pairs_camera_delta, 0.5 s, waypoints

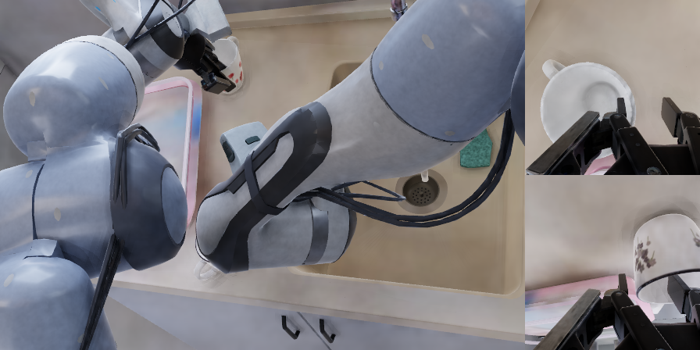R -57 79 939, -35 38 85, -25 84 -48, 45. L -71 -186 1099, 49 27 83, 35 81 -47, 41. Camera 856, -31 -49 -81

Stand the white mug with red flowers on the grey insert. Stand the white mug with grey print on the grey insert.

R: position x=-5 y=-5 z=+8 rotation rx=+1.3 ry=-0.3 rz=+0.1 grip=-45 | L: position x=-1 y=-10 z=+7 rotation rx=+0.4 ry=-0.6 rz=-0.1 grip=-40
